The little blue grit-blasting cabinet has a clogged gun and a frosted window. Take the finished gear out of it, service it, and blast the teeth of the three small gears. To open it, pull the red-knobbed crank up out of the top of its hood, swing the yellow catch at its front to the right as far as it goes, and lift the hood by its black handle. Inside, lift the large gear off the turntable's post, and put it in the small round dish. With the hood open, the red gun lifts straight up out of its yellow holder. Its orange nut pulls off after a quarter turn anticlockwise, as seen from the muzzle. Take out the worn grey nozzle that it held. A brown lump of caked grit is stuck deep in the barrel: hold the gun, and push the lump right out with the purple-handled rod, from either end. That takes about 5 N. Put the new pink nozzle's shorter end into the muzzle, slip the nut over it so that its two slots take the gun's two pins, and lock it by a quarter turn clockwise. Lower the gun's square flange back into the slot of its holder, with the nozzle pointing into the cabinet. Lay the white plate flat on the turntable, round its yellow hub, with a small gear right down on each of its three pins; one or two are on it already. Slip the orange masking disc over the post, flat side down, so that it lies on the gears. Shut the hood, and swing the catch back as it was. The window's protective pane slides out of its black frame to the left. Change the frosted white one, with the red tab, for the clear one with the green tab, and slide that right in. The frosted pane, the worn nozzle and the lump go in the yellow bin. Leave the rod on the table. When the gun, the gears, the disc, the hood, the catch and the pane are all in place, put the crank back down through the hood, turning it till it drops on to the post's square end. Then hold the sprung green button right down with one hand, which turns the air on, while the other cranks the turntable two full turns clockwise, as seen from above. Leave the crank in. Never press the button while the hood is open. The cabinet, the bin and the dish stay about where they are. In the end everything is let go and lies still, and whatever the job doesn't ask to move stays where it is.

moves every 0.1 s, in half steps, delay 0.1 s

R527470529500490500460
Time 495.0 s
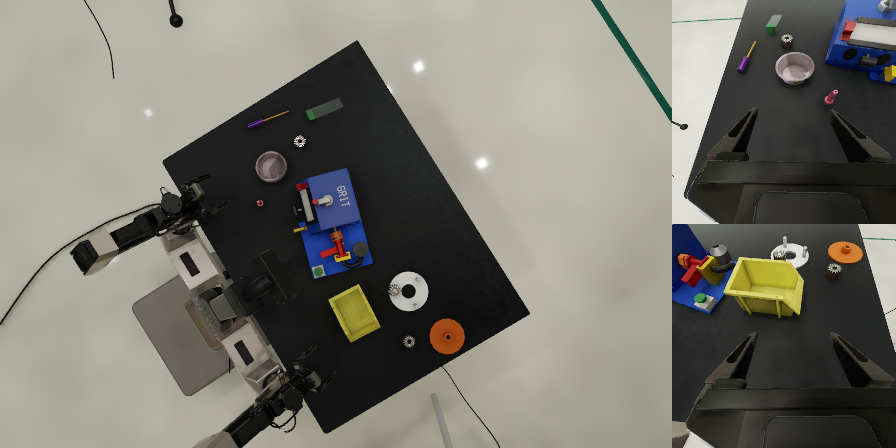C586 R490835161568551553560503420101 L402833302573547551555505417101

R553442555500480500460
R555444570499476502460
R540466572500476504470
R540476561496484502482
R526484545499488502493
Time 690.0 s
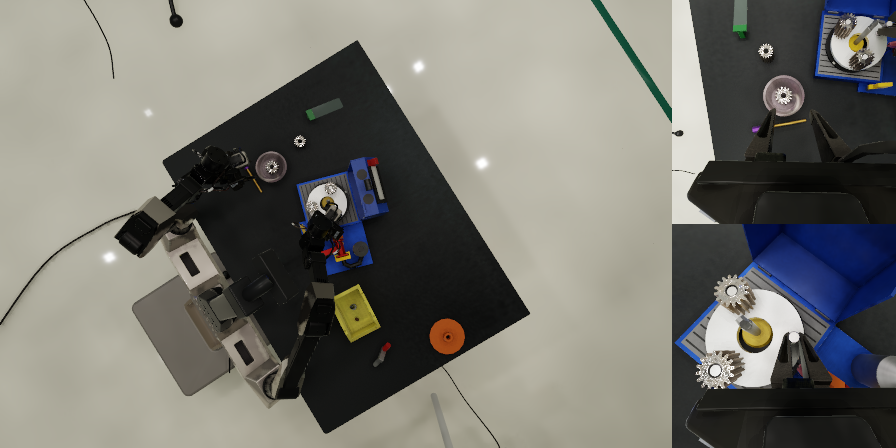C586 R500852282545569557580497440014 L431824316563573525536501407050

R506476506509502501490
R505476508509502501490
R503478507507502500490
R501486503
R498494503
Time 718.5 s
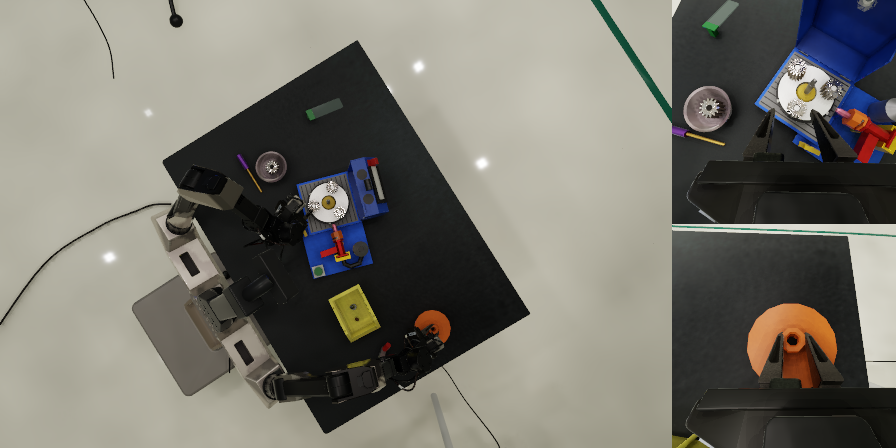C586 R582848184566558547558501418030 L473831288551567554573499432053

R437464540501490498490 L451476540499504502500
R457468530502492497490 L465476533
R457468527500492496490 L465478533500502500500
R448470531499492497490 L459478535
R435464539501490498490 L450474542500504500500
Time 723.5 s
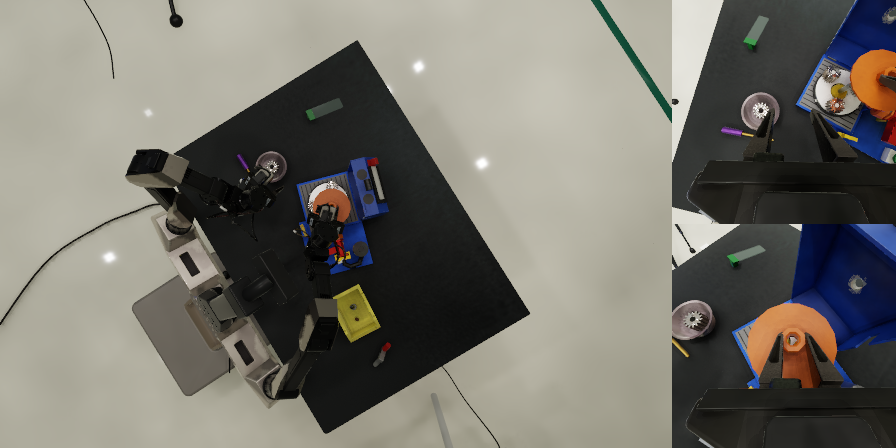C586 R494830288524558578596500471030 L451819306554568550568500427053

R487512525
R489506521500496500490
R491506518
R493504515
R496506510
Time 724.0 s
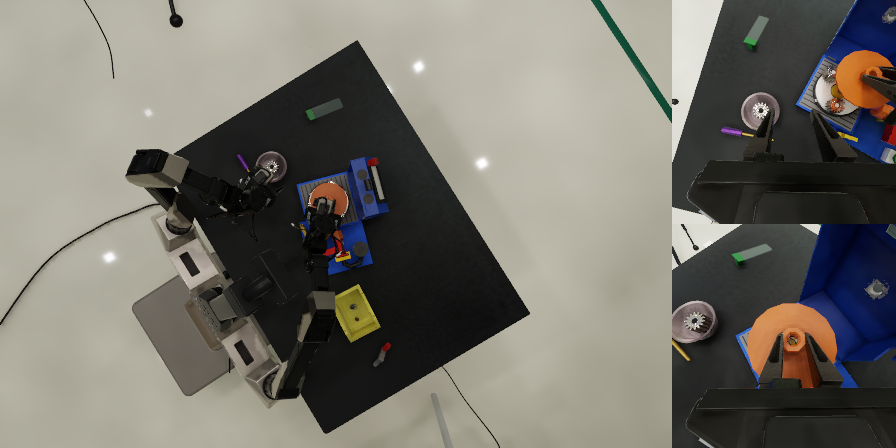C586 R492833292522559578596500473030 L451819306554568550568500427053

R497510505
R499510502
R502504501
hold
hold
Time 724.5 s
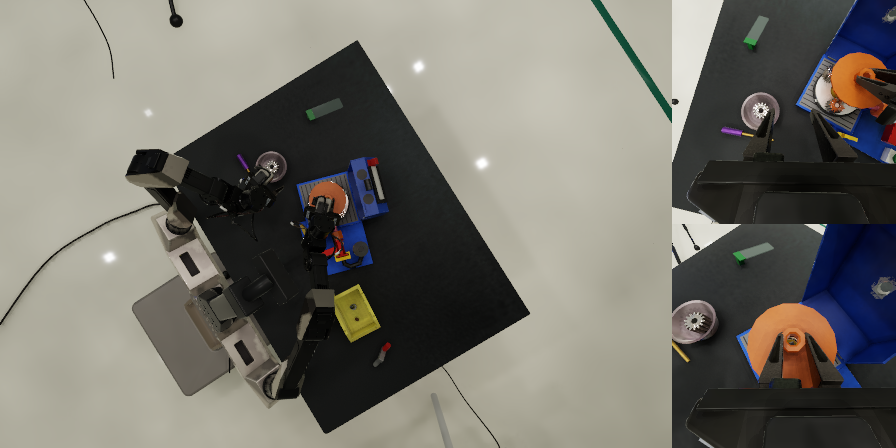C586 R491834294521558578596501474030 L451819306554568550568500427053

hold
hold
hold
R502510497
R502518494
R502518494500500500490
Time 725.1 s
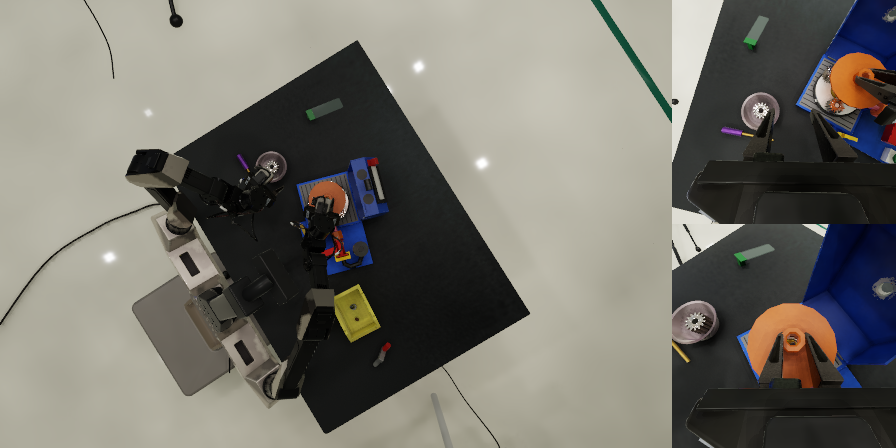C586 R491835294521558579597501474030 L451819306554568550568500427053

R505510496
R506506499
R507508500
R504510500
R503512499
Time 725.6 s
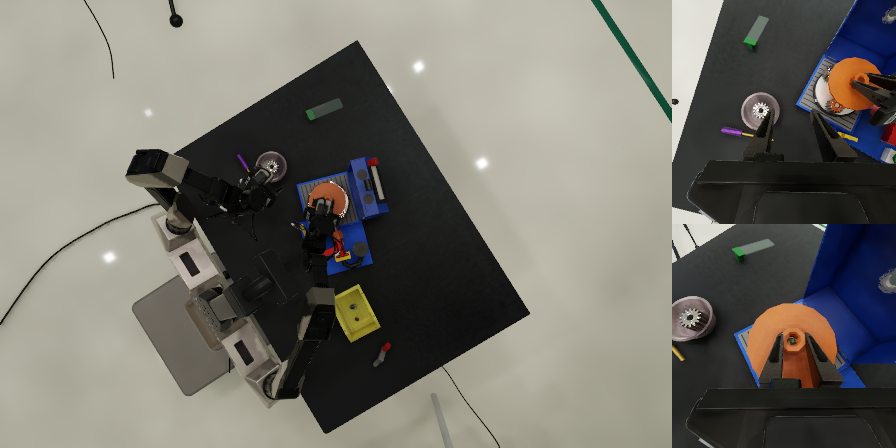C586 R491838293521558579597501474030 L451819306554568550568500427053

R502514501
R503514499
R503514499
R503510499
R503506499
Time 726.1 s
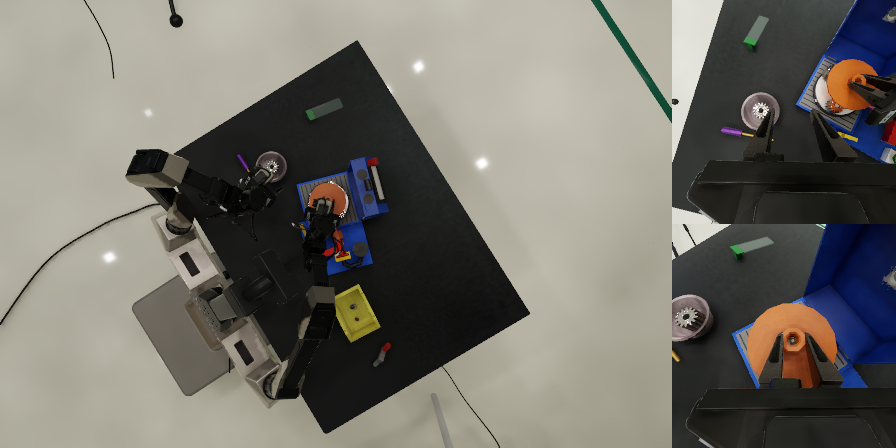C586 R491840293521557579597501474030 L451819306554568550568500427053

R503504499
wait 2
R503508499
R502514501
R500518500
R500520500
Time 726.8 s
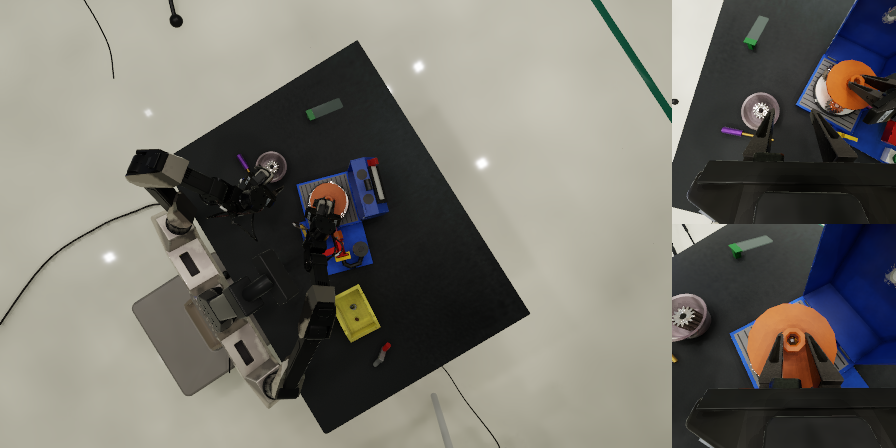C586 R492841293521557579596501474030 L451819306554568550568500427053

R500522500
R500520500
R500514500
R500514500
R502514501
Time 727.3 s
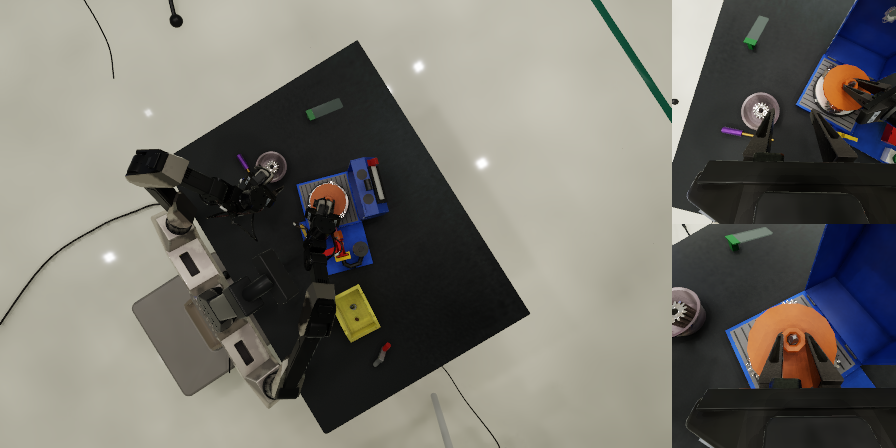C586 R491846293521558579597501474030 L451819306554568550568500427053

R502512501
R502506501
R502504501
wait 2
R502502501500500500514
R502502501500500500514
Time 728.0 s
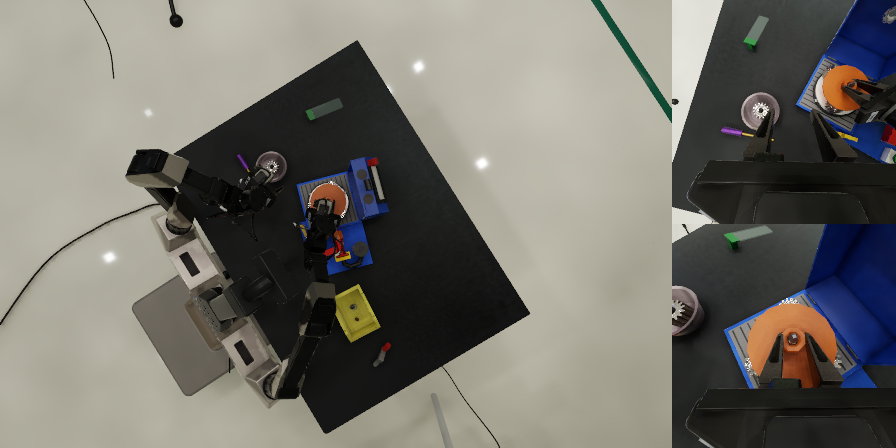C586 R491846293521558579597501474030 L451819306554568550568500427053

R500502500500500500512
R498504499
hold
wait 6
R496472488
R493446474
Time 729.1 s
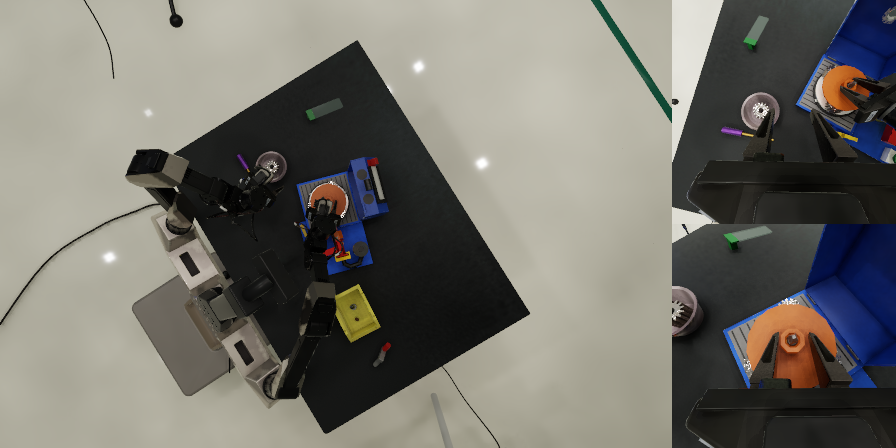C586 R492847294521557579597501474042 L451819306554568550568500427053

R494436475
R488444459500492500500
R482470439494484501500
R482484439492484502500
R486486439493484500500 L528494497503506495500
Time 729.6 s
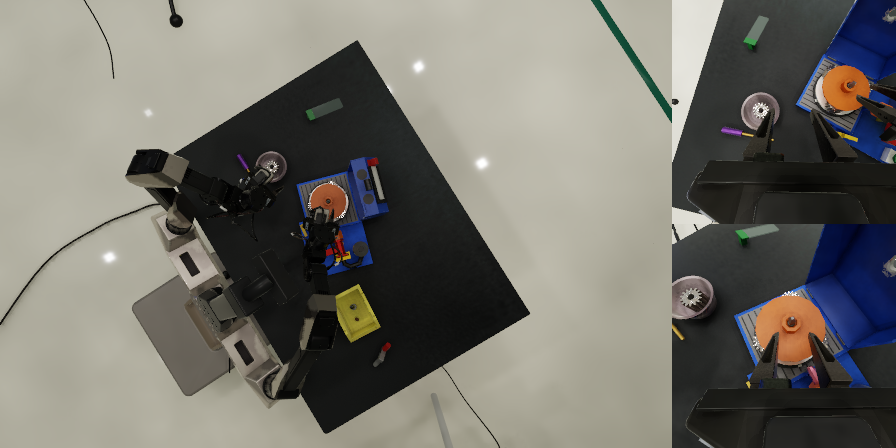C586 R489839284516561578598500480042 L451819306554568550568500427053

R484494435493482500500 L558486494505512492500
R481502429490480501500 L574486492505514489500
R485502427490480501500 L576484491506514487500
R489502427490482501500 L576484491506514487500
R488502429490482501500 L576484491505514489500
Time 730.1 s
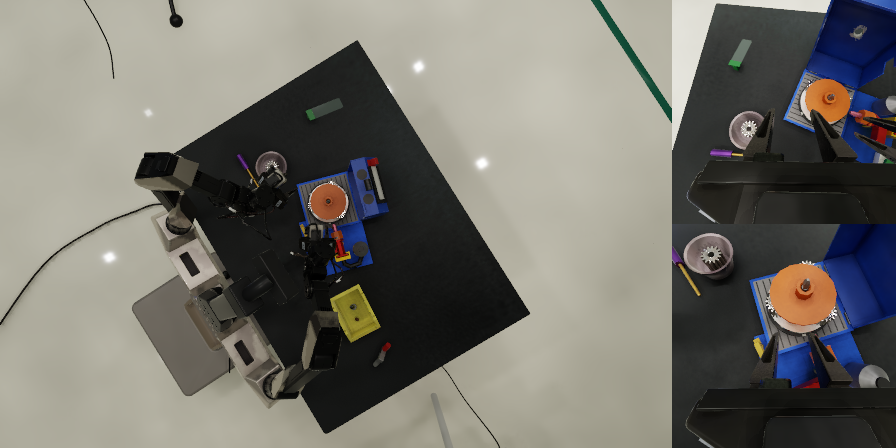C586 R483840269502567574600499498042 L465816304564561546559499419053

R485502429491480499500 L578484492506512490500
R487504428489480498500 L578484492507512488500
R487504428488482500500 L579486491506514487500
R485504429490482501500 L576486491505514489500
R485504429490480501500 L577484494505514489500
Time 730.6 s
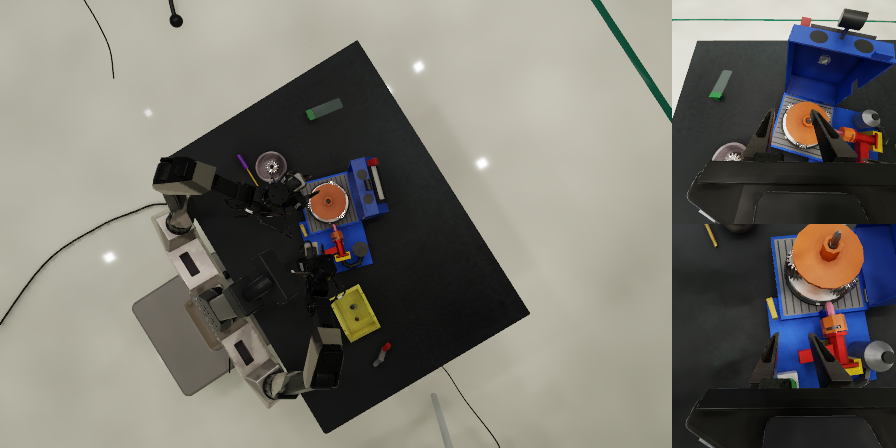C586 R479842252490573567599499516042 L483811302575552540548498412053

R487506428490480501500 L577484494506514487500
R494500456494490501500 L577486494507514488500
R500496481 L576486491506514490500
R502496497 L572486491504514490500
L550492496503508492500
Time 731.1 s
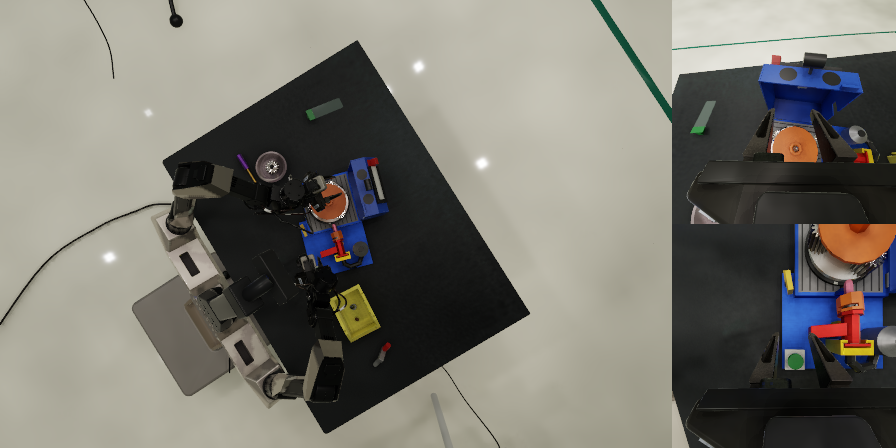C586 R476843242483577562596501526042 L501807300585542532536499407053

L539494498503506495500
L537492497503506495500
L537490497504506493500
L530494498503506495500
L525496497502504497500
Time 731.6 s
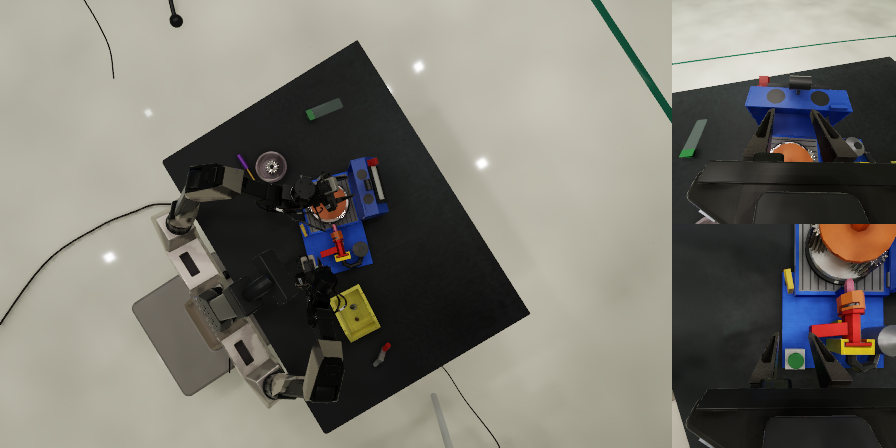C586 R476843241482577561596501526042 L510805299588537528530500405053

L520494498500504496500
L517496499
L516498501501502498500
L517494499502502497500
L515496498502504497500
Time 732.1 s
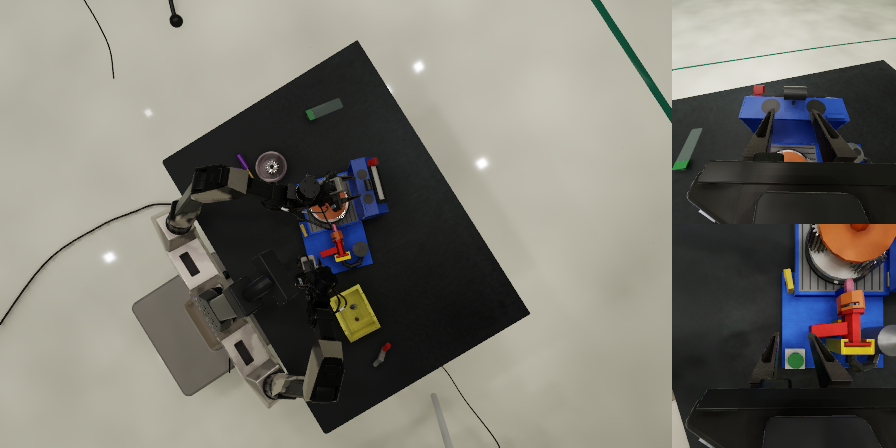C586 R476843241483577561596501526042 L515804299590535525527500404053

L510498499
L506496502
L502496501
L502496501
hold
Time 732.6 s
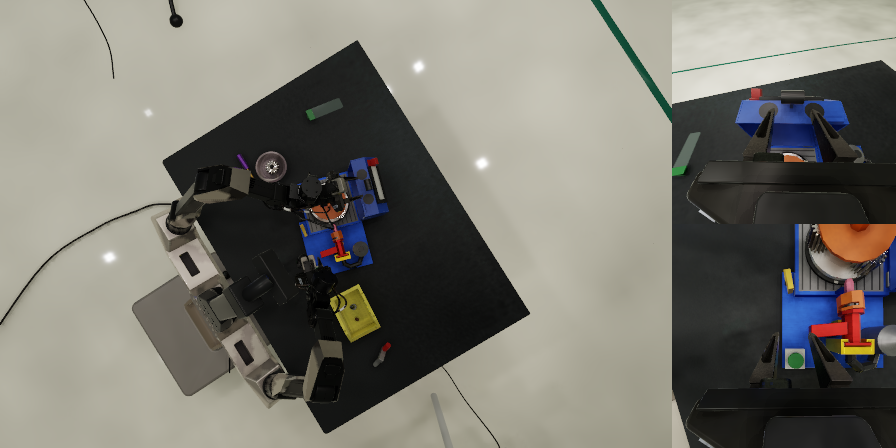C586 R476843241483577561596501526042 L517804298591534524525501403053

hold
L514502504
L526508507
L531512508
L525516506
L520512506
L517508503
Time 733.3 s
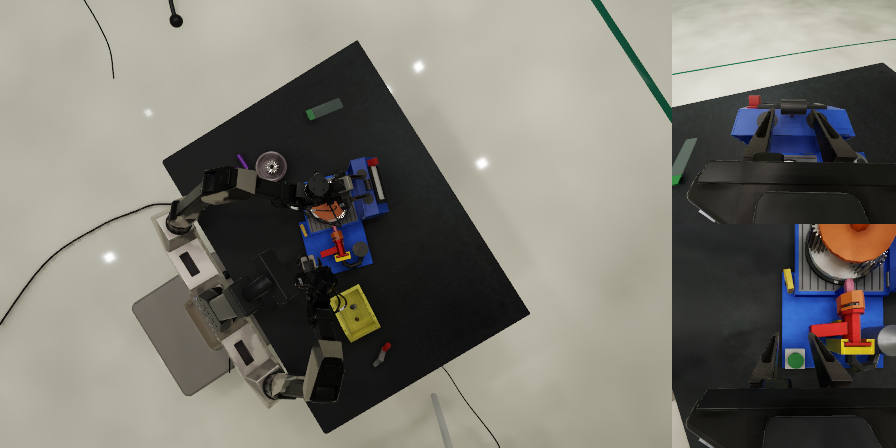C586 R476843241483577561596501526042 L522805300591533524525501403053

L517506503
L515506502
L514508504
L511508502
L506504502
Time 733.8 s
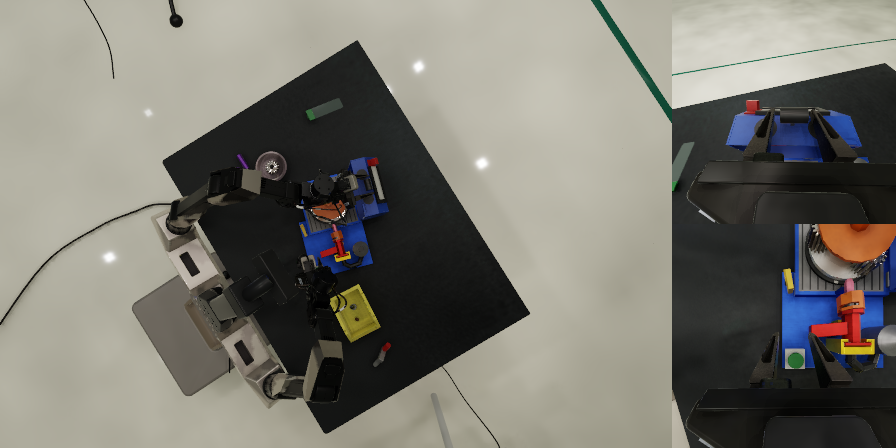C586 R476843241483577561596501526042 L525806301591533524525501403053

hold
hold
hold
hold
L500500500498500499460
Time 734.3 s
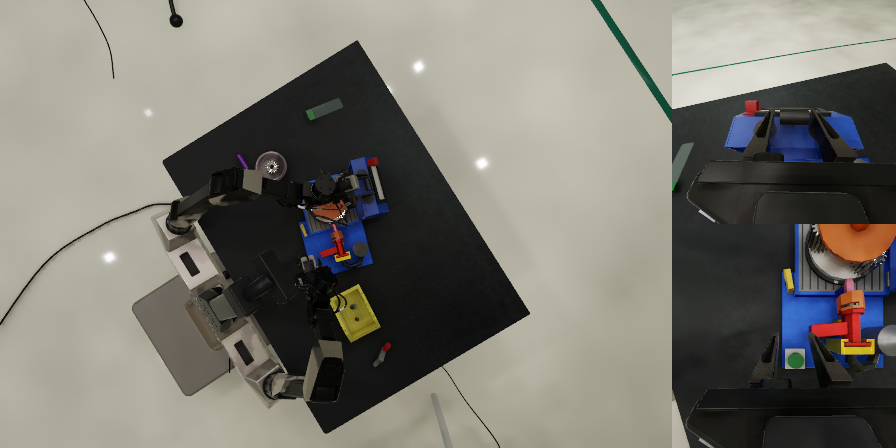C586 R476843241483577561596501526042 L526807301591533524525501403053

L500500500498500499460
L499502502500500500460
L499500502500500500467
L499500502500500500467
L500500500500500500467
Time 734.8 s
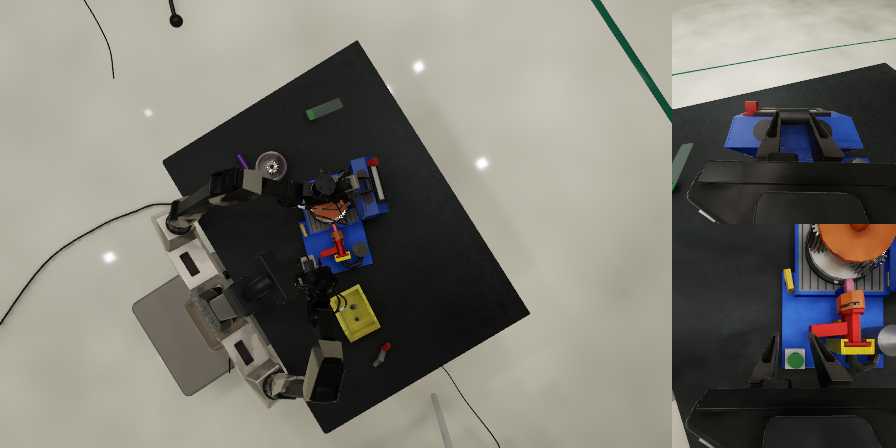C586 R476843241483577561596501526042 L526807301591533524525501403034

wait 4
L471498494
L443496485498500503490
L421498479497500508490
L418504477497500508490
L418510477497500508490
L420512478498500511490
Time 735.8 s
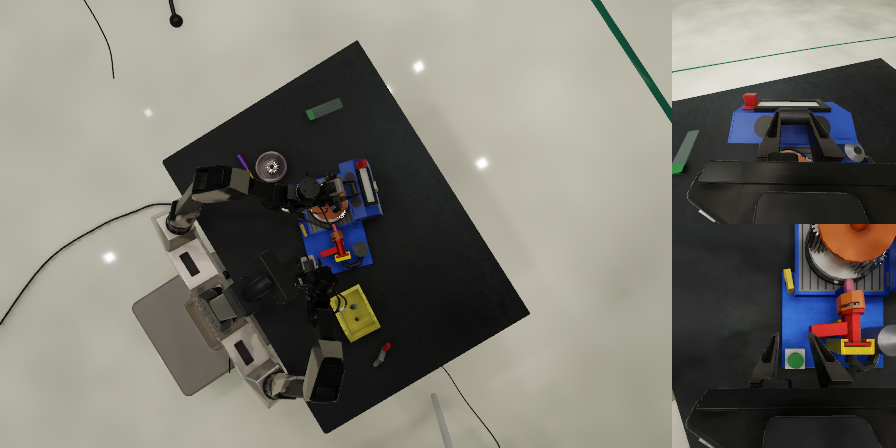C586 R476843241482577561596501526042 L513806297591534523525500403034

L420520478497500512490
L421526479497500512490
L423530480497500512490
L426538479497500512490
L427542480497500512490
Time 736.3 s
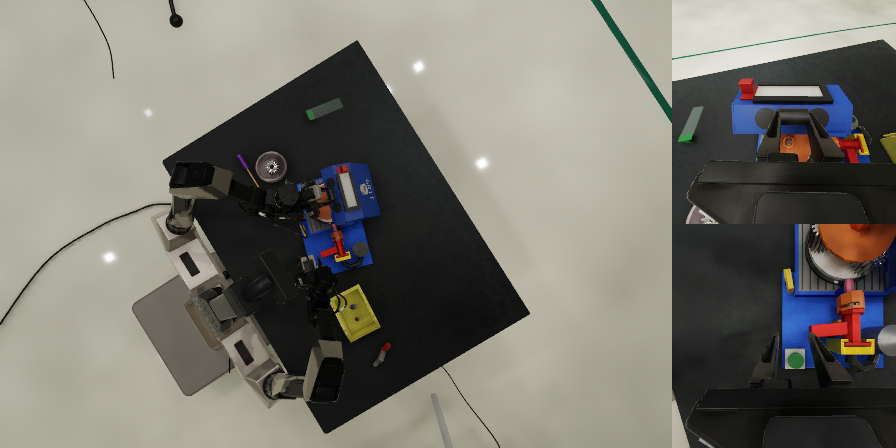C586 R476843241482577561596501526042 L496811293588542523525500403034

L428546478497500512490
L432552481497500512490
L436558481497500512490
L440558483497500512490
L444564484496500514490
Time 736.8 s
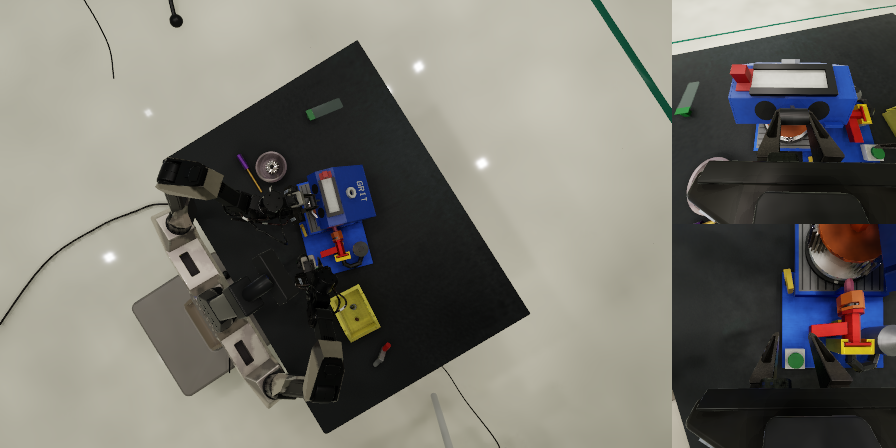C586 R476843241482577561596501526042 L481821289584549522525500403034

L447568486498500515490
L452568486497500512490
L456574487497502512490
L461576490497502512490
L468572491498500511490
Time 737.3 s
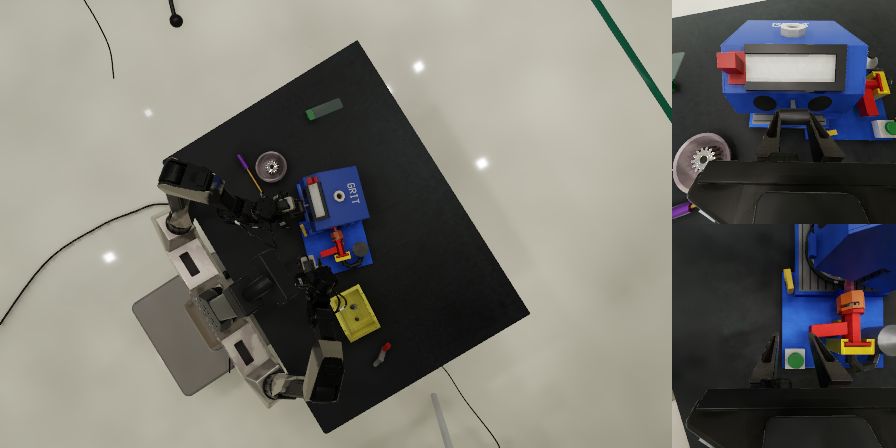C586 R476843241482577561596501526042 L472834286581556521525500403034

L477554495499500509490
L483544497500500507490
L488538497
L489538498
L489532498
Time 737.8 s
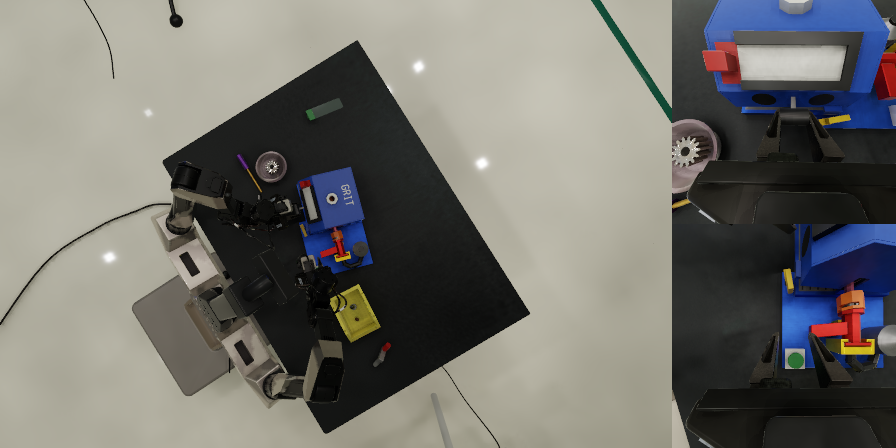C586 R476843241482577561596501526042 L467846285578560520525500403034

L494522498
L496518500500500504490
L496518500
L496518500
L496518500
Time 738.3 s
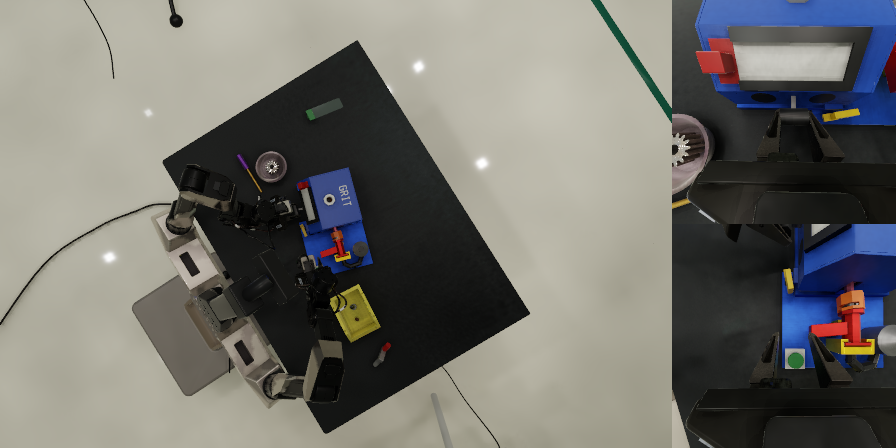C586 R476843241482577561596501526042 L466851285577561520525500403034

L496518500
L496512500
L497506501
hold
hold
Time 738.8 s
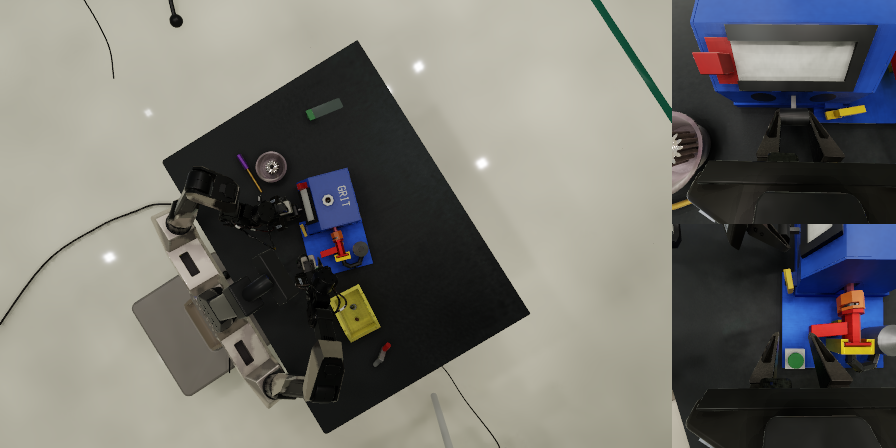C586 R476843241482577561596501526042 L465853284577561520525500403034

hold
L498502499501500503515
L498502499501500503515
L498502499501500503513
hold
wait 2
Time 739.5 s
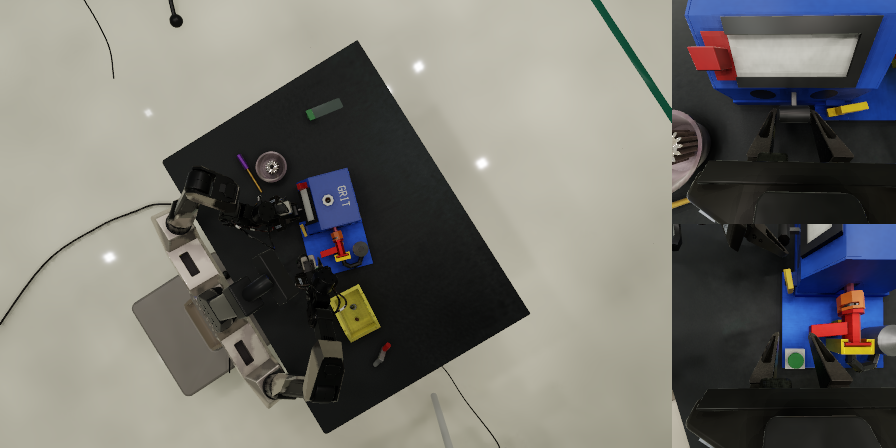C586 R476843241482577561596501526042 L464854284576563519525500403047

hold
hold
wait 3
R490508527 L486488496
R478516554 L472476492
R476516549 L477476492
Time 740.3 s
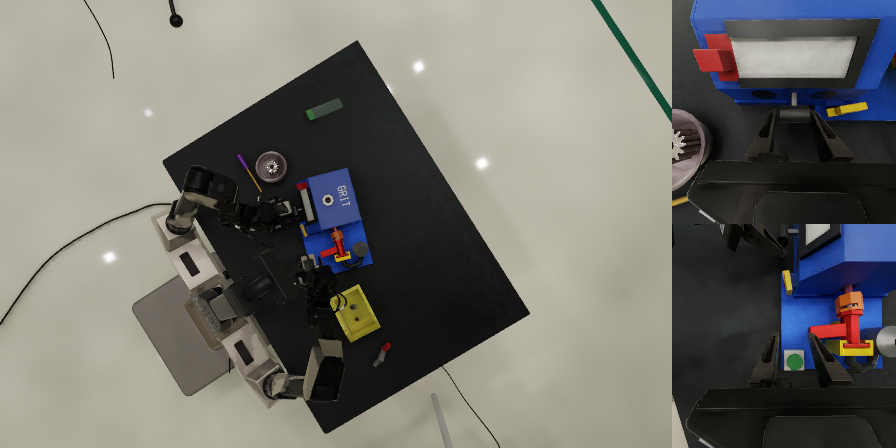C586 R476843244483577562597501525042 L464853284575563520525501403047

R471522550 L478468498504510498500
R472522560 L475456503510516499500
R475514551 L479462503507512500500
R481514523 L495468508511518498500
R491506506 L500478514519528500500
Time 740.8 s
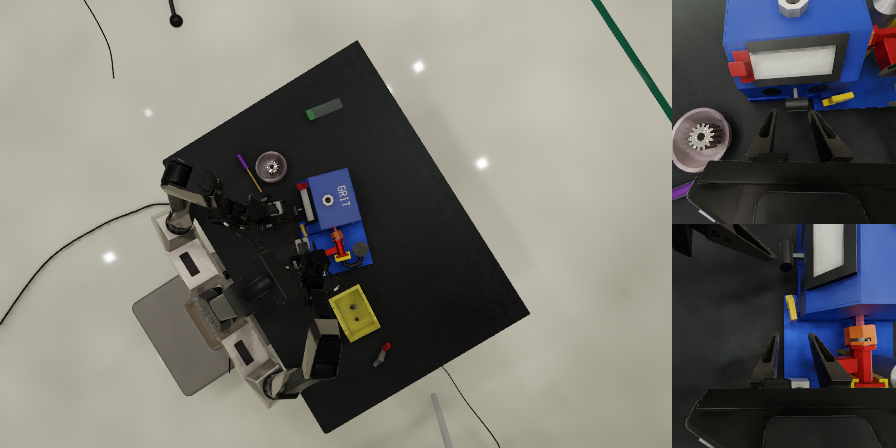C586 R471848255483577562597501526042 L459845284577561517517506402047

R496498502 L501482524521528501500
R496496502 L503480528520528498500
R496498502 L503484528520528498500
R496498502 L503486528522526499500
L503488528522528499500
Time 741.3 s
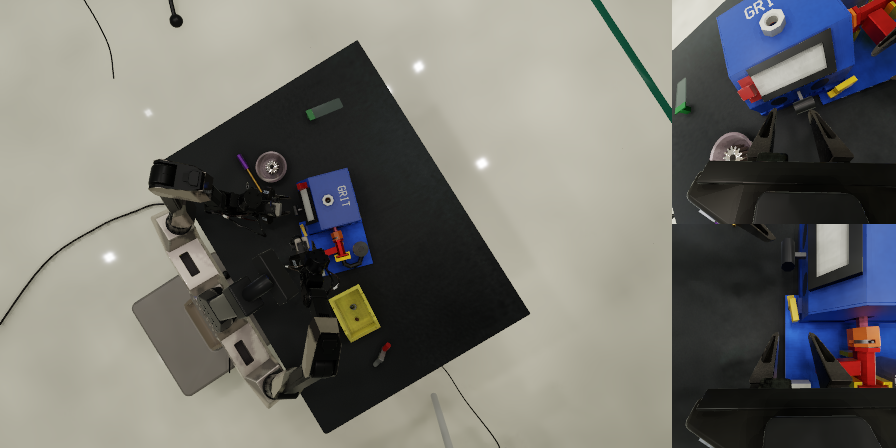C586 R471848255483577561597501526042 L459842288580560506489525404047

L503488525521528501500
L502488530521526501500
L503486528522528499500
L503488528522528499500
L502490527522528499500
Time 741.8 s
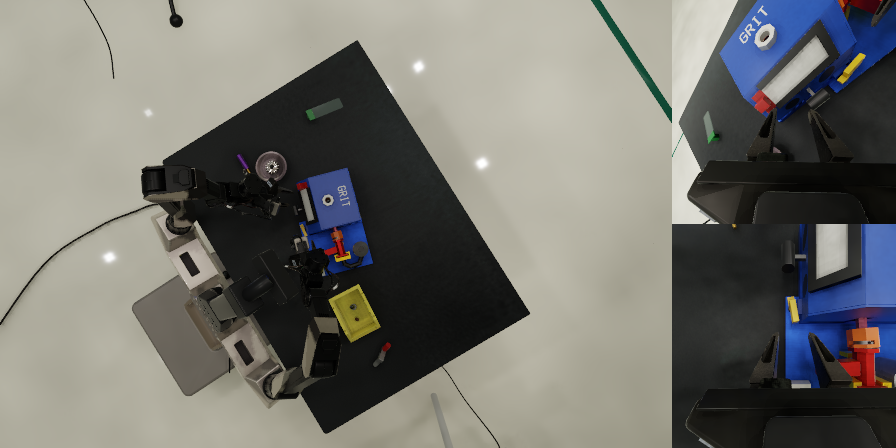C586 R471848256483577562597501526042 L460839293580560495463542417047

L503492528522526499500
L503492528521526501500
L503492525521528501500
L503492528521528501500
L503492528521528501500
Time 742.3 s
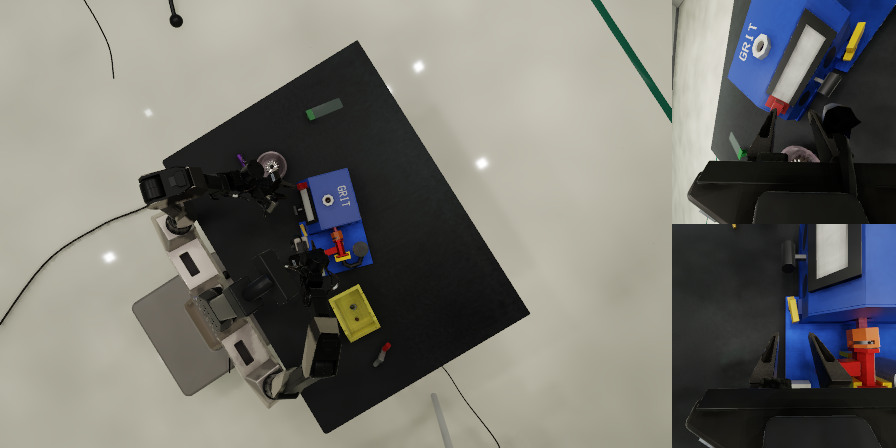C586 R471848256483577562597501526042 L460837297577562486445555437047

L503492528521528501500
L503498518513514501500
L502500515511512502500
L501500513512518503500
L503498518511518502500
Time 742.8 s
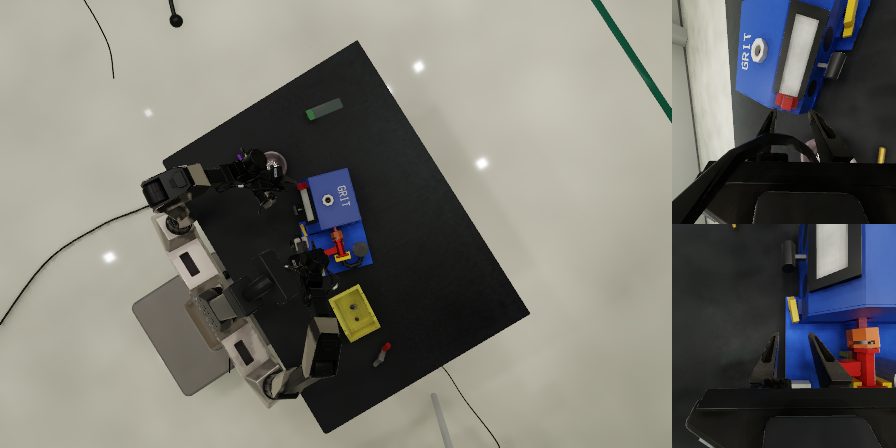C586 R471848256483577562597501526042 L461835302573565480433564462047

L503498518512518500500
L501498517513518501500
L502498515513518501500
L502498511506510502500
L501502506
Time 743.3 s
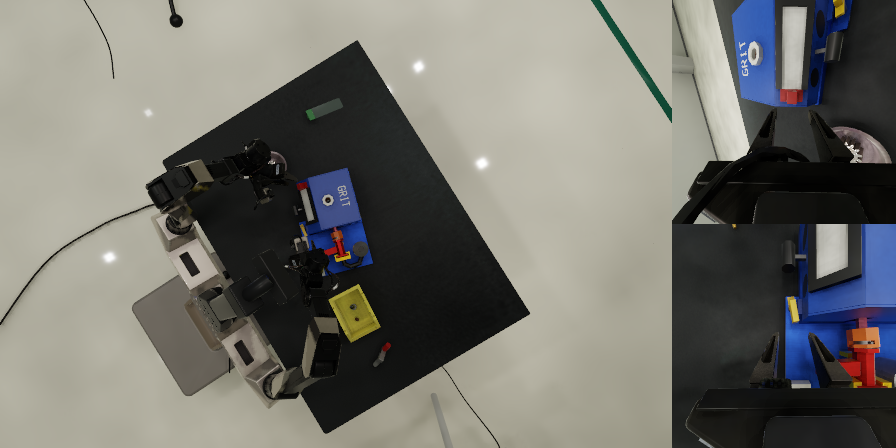C586 R471848256483577562597501526042 L461834305570568477428567480047

hold
hold
hold
R496516507
R492530516
R488544519
